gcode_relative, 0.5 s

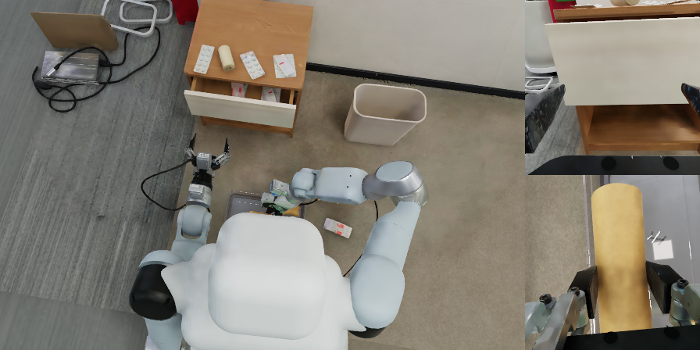R 286 9 84, -27 41 -87, 95 -4 -31, 42. L 487 214 385, 100 -3 -8, -3 -100 -3, 101. Camera -5 9 1549, 30 2 -95, 10 -100 1

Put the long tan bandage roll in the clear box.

T1 G91 G1 X0.3 Y0.2 Z-42.9 A0.0 B0.0 C0.0 S29.5
